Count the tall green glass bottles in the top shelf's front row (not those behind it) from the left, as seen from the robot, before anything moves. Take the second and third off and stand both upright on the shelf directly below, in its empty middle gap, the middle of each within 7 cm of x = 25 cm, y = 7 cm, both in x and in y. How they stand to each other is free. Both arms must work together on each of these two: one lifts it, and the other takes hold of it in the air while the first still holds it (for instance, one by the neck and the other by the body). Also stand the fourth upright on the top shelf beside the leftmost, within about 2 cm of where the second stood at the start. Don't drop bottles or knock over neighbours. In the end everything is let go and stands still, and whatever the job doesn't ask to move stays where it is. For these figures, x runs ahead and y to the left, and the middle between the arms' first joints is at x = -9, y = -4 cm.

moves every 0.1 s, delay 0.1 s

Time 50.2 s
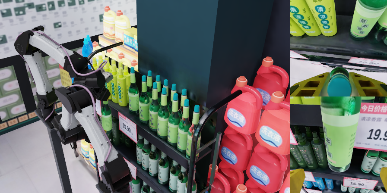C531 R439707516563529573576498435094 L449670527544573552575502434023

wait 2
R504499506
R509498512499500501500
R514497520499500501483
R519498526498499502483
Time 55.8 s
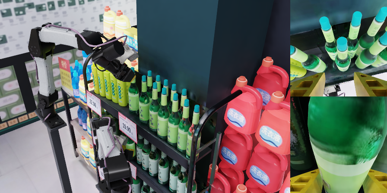C531 R475758535572526565568495427046 L482638513564567539549504413035

R496498509500496506490 L502499495497501500500
R496497508500496506490 L502499496497501500500
R496497508500496505490 L502499496
R496497508500496505490 L502500496
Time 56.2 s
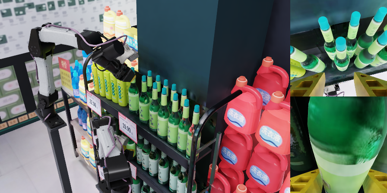C531 R475758535572527565568496427046 L482638513564567538548503413035

R496497508500496505490 L502500496
R496497508500496505490 L501500497
R496497508500496505490 L501501497
R496497508500496505490 L501501497
R496498508500495505490 L501501497
R496497508500496505490 L501501497
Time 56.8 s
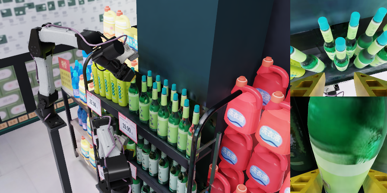C531 R475758535571528565568496427046 L482637513564567538548503413035

R496497507501497504490 L501501497
R495498507501497503490 L501500497
R495498507501497503490 L501500498
R495498507501497503490
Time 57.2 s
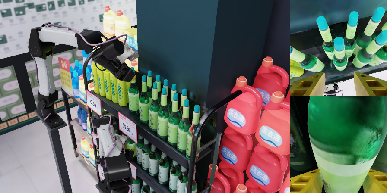C531 R476758535571529565568496427046 L482637512565567536548502412035

R495497507501497503490 L500502499
R495498507501497503490 L500503499
R495497507501497503514 L505508502499500503500
R495498507501497503511 L510513506498500505500
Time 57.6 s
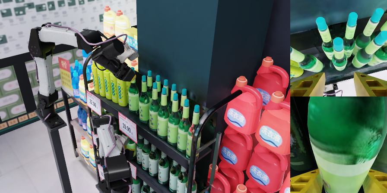C531 R476758535570529565568497427046 L482637512565567536548501412035

R495498507501497503510 L517521510497500507500
R498495506 L522530510497501509500
R494493501 L523537508498502508500
R491491496 L524536505499502505500
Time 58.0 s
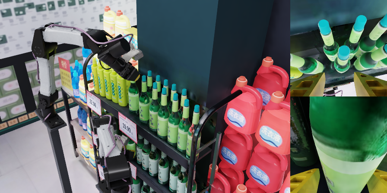C531 R474759535568532567571497429056 L487642518560572535550501413035

R484490489 L523532504499503502500
R478487485503500500500 L522534504500503502500
R471481483505501500500 L518533503501502503500
R470476482506502499500 L515530501501502503500
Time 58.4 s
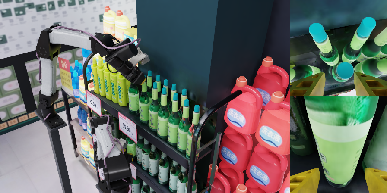C531 R469761529566534567573496431056 L493647520560572534549499413035

R468469478506503499500 L509523499501502503500
R466463473506504499500 L505519498501502503500
R466451474506504499538 L503517499501501503465
R466441477506503499538 L502518499501501504465
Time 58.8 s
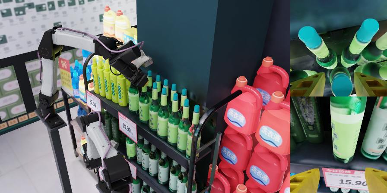C531 R458754520564534569574496433073 L495649520561572533548499412023

R472430485506502498521 L501518499501501504478
R477425491505502497500 L501518499501501504478
R480423494504501496500 L501518499501500504478
R481424493503501495500 L501518499501500504490
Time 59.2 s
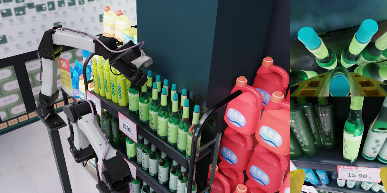C531 R447733518562533571575501434094 L495649520561572533548499412023

R482429491501500495500 L501512499501500504490
R483435491501500494500 L500505498501500504490
R489450491500500494500 L500490498501500504490
R495462491499501493500 L499475498501500504490
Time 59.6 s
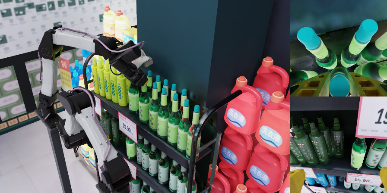C531 R439712518560532574577503436094 L495648520560573533548500412023

R500477493499501493500 L494461496
R502485495500502494500 L491451496
R502488497502501495500 L478457492501499497490
R501488498503501496500 L466469488
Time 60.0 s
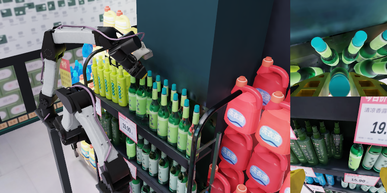C531 R440710516561533572577498436094 L493636520558575532547501412023

R500487499504501497500 L449484483
R499486500504501497500 L437485482502498498490
R499486501504501497500 L434490489502495495490
R499486501504501497500 L438494495502492494490
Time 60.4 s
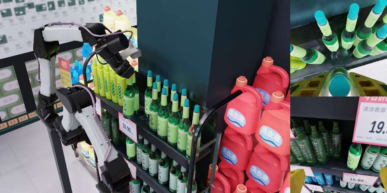C531 R440710515561533572577497436094 L475635511556578529543503410023

R498486501504501497500 L451510507502488493490
R499486501504501497500 L462523516503484493490
R499486501504501497500 L473537527503480492490
R499486501504501497500 L482541532503478490490
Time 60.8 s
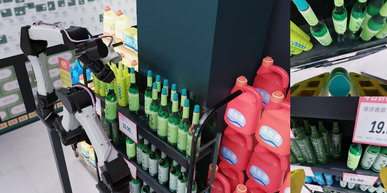C531 R440710515561533572577497436094 L458645513551579535551505414023

R498485501504501497500 L488540533502478487490
R498486501504501497500 L491538532502478485490
R498487501504501498500 L495529530502480484490
R498488501504501498500 L497522528502482484490
